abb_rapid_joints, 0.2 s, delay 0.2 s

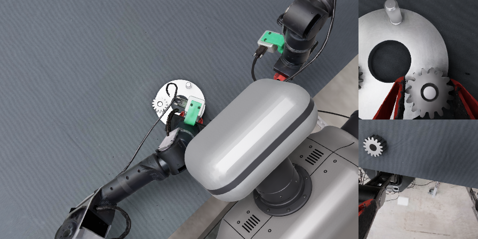R joints 30 114 -24 -1 -89 81, 175 -274 176, -20 2 -98, 18 -98 -6, 96. L joints 2 160 -52 65 76 -39, 275 -40 26, 24 -50 -83, -90 -44 0, 42. Camera 151 125 1207, 12 -12 -99, -69 -72 0
T_ROB_R: MoveAbsJ [30.4,113.8,-23.5,-0.8,-89.0,81.5], vmax, fine, tool0;
T_ROB_R: g_MoveTo 95.9;
T_ROB_L: MoveAbsJ [2.5,160.3,-51.8,65.3,75.9,-39.0], vmax, fine, tool0;
T_ROB_L: g_MoveTo 42.2;

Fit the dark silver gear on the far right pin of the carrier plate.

T_ROB_R: g_MoveTo 96.6;
T_ROB_L: MoveAbsJ [2.8,160.3,-52.1,65.6,75.9,-39.0], vmax, fine, tool0;
T_ROB_L: g_MoveTo 63.5;
